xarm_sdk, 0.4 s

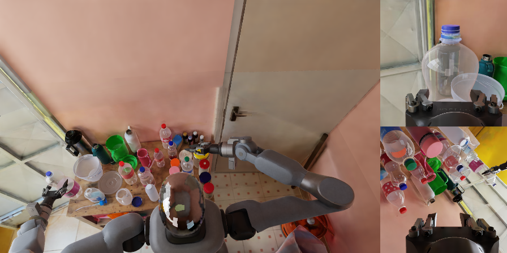R 377 -41 423, 35 84 -41, -64 53 55, 44. L 345 689 228, 93 -2 -37, -3 -100 0, 75. Camera -157 -23 1407, 56 -3 -83, -9 -100 -2
right.set_servo_cartesian([377.3, -41.2, 423.4, 126.4, 46.6, -174.3])
right.set_gripper_position(365)
left.set_servo_cartesian([345.4, 688.7, 228.4, 180.0, -68.1, -1.4])
left.set_gripper_position(614)

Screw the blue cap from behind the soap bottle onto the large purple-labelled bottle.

right.set_servo_cartesian([380.3, -53.3, 428.2, 128.7, 49.1, -171.1])
right.set_gripper_position(374)
left.set_servo_cartesian([345.7, 690.5, 211.8, 180.0, -68.3, -1.3])
left.set_gripper_position(428)
